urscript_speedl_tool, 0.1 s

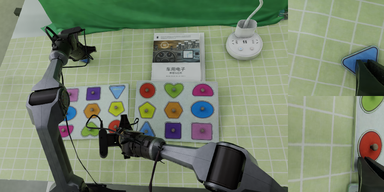R -178 817 228, -32 88 36, -3 -39 92, 4. L -364 820 577, -8 93 37, 98 2 17, 12. Camera 837, -11 90 41, 99 12 0

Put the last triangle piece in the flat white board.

speedl(in_tool([0.001, -0.004, 0.001, 0.03, -0.05, -0.05]), a=5) # right
rq_move(244) # right
speedl(in_tool([-0.047, 0.053, -0.088, -0.04, -0.05, 0.40]), a=5) # left
rq_move(236) # left
